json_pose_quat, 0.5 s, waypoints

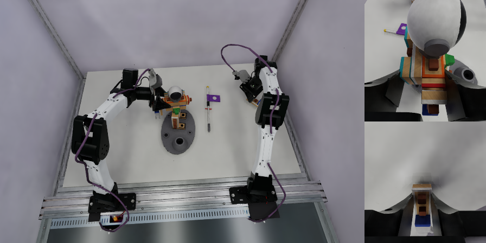R 500 -402 27, 17 15 -97, 70 -72 2, 31. L 406 46 177, 8 -96 -28, -99 -10 4, 63. Camera -179 4 974, 50 -2 -86, -6 -100 -1
{"right": {"position": [0.500, -0.402, 0.027], "rotation": [0.035, -0.920, -0.375, -0.108], "gripper": 0.031}, "left": {"position": [0.406, 0.046, 0.177], "rotation": [0.415, 0.600, -0.528, 0.434], "gripper": 0.063}}

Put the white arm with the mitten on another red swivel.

{"right": {"position": [0.474, -0.344, 0.064], "rotation": [0.151, -0.956, -0.226, -0.107], "gripper": 0.000}, "left": {"rotation": [0.415, 0.601, -0.527, 0.434], "gripper": 0.022}}
